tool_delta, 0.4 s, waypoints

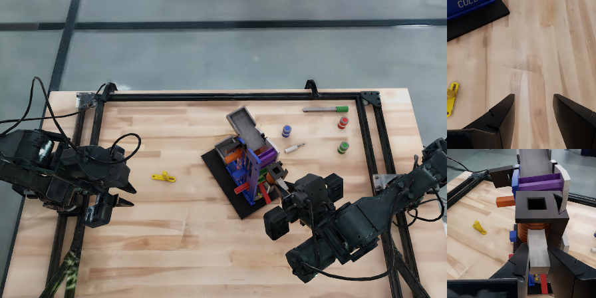R 120 756 265, -51 48 71, 85 12 52, 13. L -228 817 263, 57 81 -13, -2 -14 -99, 30. Camera 1041, -1 90 43, 100 1 0

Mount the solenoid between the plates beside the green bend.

R492505512496499491487 L500500500500500500501
